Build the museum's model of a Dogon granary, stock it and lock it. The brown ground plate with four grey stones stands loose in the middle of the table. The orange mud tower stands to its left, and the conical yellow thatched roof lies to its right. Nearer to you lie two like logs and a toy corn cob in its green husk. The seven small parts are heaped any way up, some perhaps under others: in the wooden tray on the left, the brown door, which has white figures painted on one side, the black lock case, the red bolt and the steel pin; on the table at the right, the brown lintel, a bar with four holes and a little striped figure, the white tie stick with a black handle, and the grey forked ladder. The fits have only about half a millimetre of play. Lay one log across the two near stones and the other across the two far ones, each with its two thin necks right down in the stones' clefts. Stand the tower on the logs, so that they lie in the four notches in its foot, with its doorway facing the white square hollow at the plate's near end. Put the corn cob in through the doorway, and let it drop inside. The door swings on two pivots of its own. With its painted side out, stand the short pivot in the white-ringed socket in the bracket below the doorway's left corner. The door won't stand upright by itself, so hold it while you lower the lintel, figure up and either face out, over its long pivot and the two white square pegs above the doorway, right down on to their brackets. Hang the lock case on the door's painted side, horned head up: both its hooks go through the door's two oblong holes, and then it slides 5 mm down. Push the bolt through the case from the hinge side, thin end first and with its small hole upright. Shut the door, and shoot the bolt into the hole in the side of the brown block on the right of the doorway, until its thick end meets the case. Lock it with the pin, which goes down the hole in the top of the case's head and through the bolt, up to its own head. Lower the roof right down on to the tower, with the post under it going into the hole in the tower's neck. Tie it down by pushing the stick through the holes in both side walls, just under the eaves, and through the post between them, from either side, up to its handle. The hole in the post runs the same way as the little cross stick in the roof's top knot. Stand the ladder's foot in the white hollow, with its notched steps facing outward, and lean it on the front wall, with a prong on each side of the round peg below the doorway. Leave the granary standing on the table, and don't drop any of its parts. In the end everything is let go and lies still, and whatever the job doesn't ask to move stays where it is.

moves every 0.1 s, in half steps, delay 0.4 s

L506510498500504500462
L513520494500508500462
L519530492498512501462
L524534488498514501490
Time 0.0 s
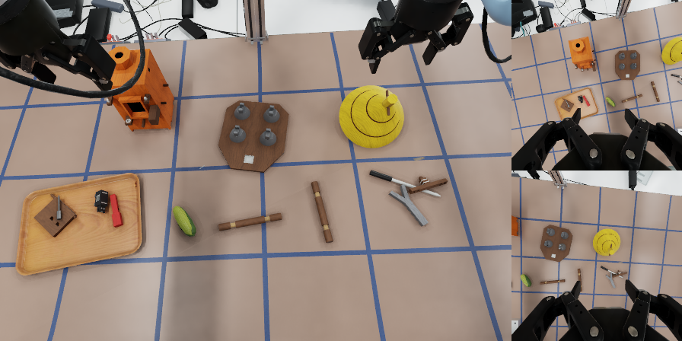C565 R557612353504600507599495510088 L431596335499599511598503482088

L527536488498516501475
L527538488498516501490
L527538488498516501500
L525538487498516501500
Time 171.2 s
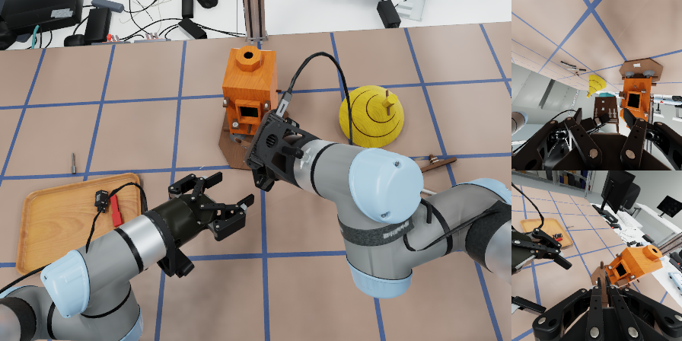C565 R493636329449567554546468583011 L488641313569540561428524565084

R502500480480518517490
R500500482483516514490
R502500483485514513490
R501500486488512510490
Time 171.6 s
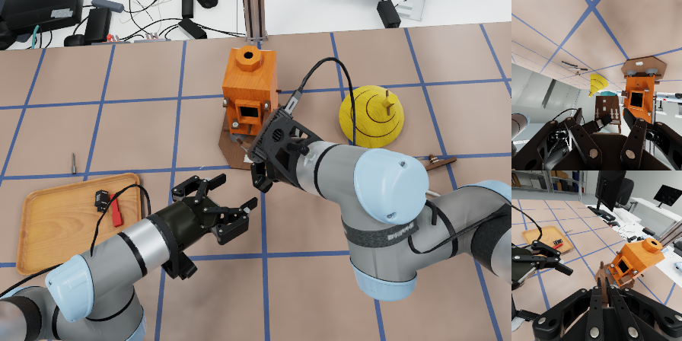C565 R493635328448567552555479581011 L489641312570538561429523567084

R501500486489510509490
R500502487491508508490
R501502489491508508490
R501502489492506506490
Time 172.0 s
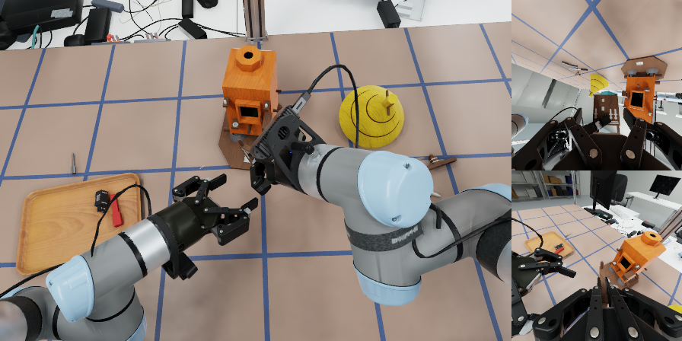C565 R493635326447568551561489578011 L489641312570538561429523567084

R501502489492506506490
R501502489492506506490
R499502490492506506490
R499502490492506506490
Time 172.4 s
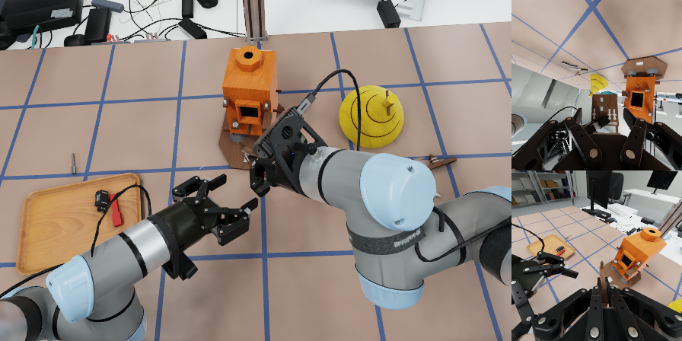C565 R493635324447568550564494576011 L489641312570538561429523567084

R499502490492506506490
R501502492493506504490
R502502490493506504490
R502502490493506504490
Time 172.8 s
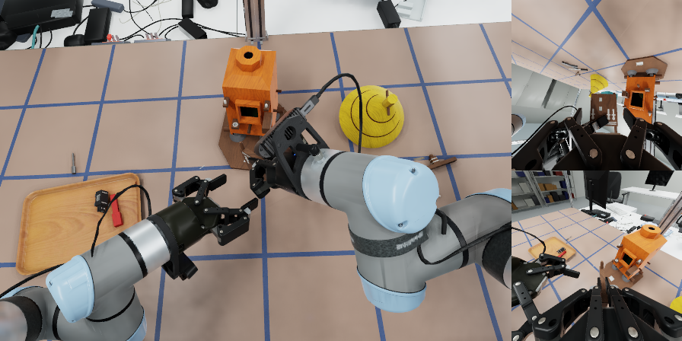C565 R493635323446568550566498575011 L489641312570538561429523567084

R502502490494506505490
R501502492495504504490
R499502493
R499502496
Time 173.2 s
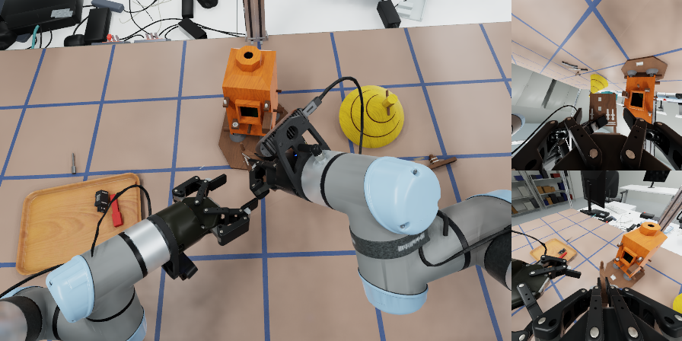C565 R493635322446568549568501573011 L489641312570538561429523567084

hold
hold
hold
L507504505
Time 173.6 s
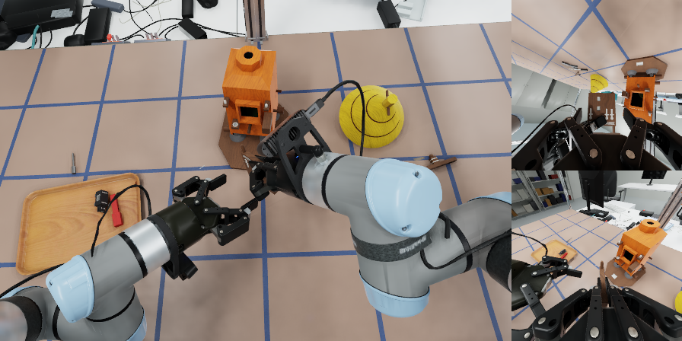C565 R493635321446568549569504572011 L489641312570538561429523567084

L515508511
L520512517
L524514519
L522514520
L518512516
L517510514503500500500
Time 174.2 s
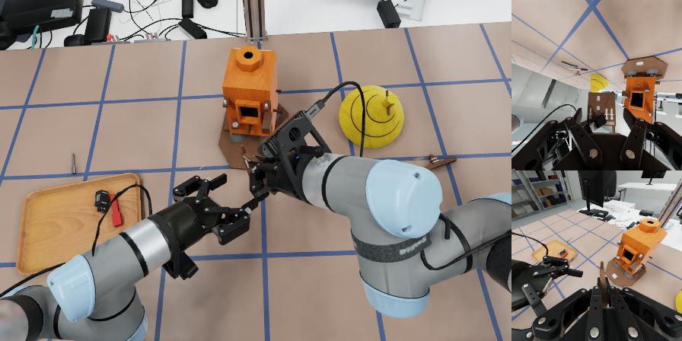C565 R493635321445568549570504572011 L490642312570538561429523567084

L516510513
L516510513
L516510513
L515510511
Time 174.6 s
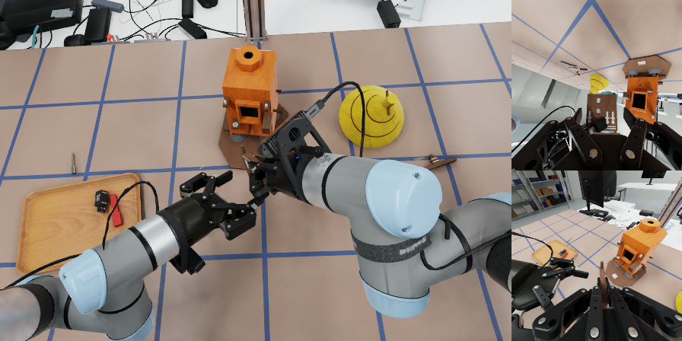C565 R493635321445568549570504572011 L492643315570538561429523567084

L515508511
L512508511
L511506509
L509506508
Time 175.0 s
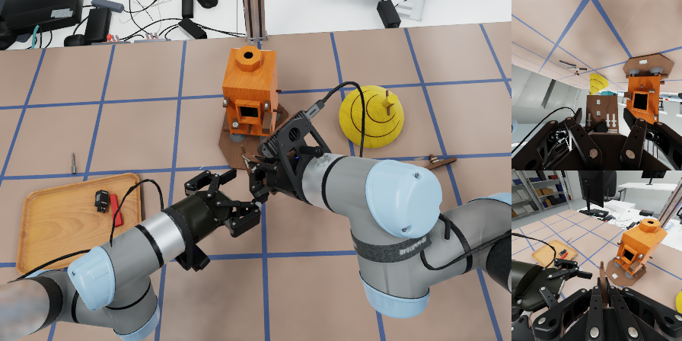C565 R493635321445568549570504572011 L494644316570537561429522567084

L509506508
L508506506
L508506506
L508506506
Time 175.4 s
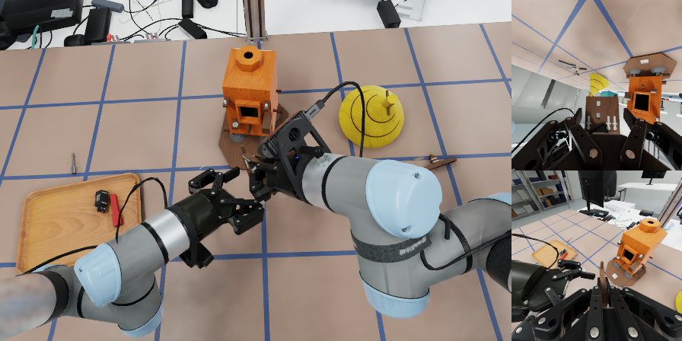C565 R493635321445568549570504572011 L495645317570537561429522567084

L508504506
L507504505
L507504505
L507504505
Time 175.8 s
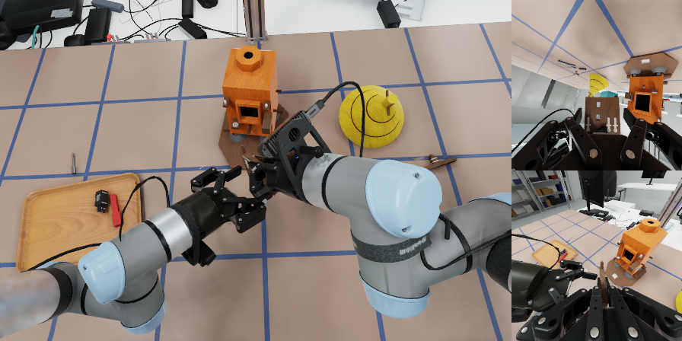C565 R493635321445568549570504572011 L496645318570537561429522567084

L507504505
L507504505
L507504505
L507504505
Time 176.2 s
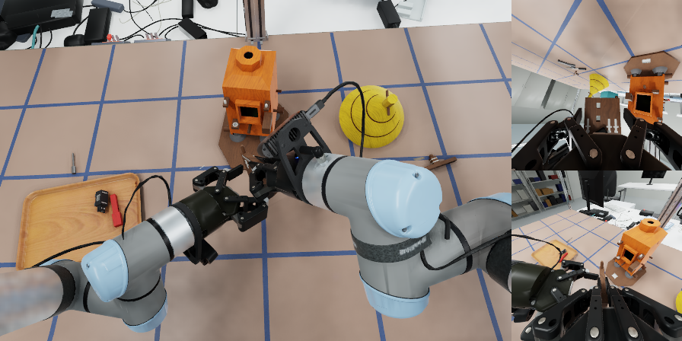C565 R493635321445568549570504572011 L497646319570537561429522567084

L505504503
L504504502
L504502502
hold
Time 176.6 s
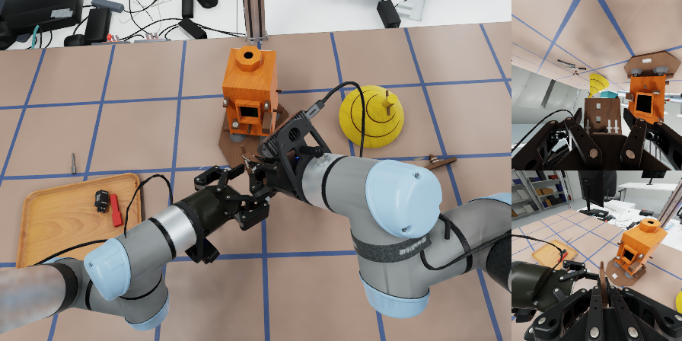C565 R493635321445568549570504572011 L498646319570537561429522567084

L501502502500500500460
L501502502500500500460
L500502500500500500460
hold
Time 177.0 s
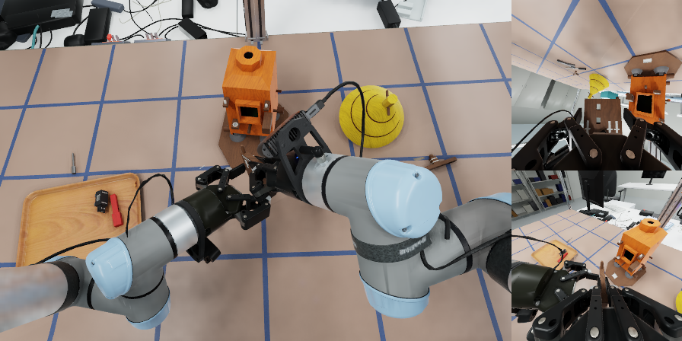C565 R493635321445568549570504572011 L498646320570537561429522567084

L500500500500500500460
L500500500500500500460
L500500500500500500460
hold
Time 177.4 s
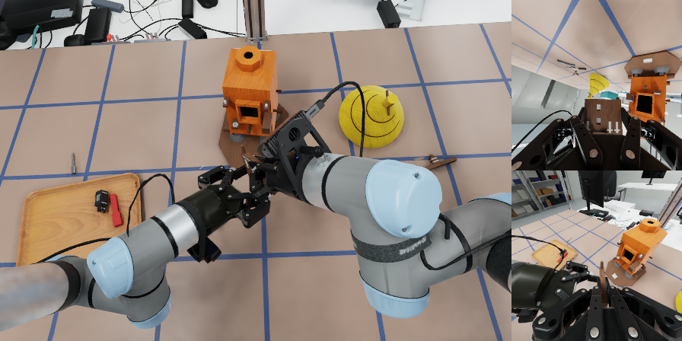C565 R493635321445568549570504572011 L498647320570537561429522567072

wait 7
R500500500500500500514
R500500500500500500512
R500500500500500500512
R500500500500500500512
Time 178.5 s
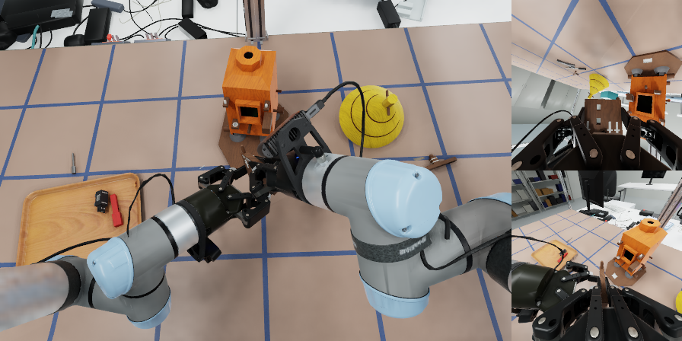C565 R493635321445568549570504572011 L498647320570537561429522567072

hold
hold
hold
hold
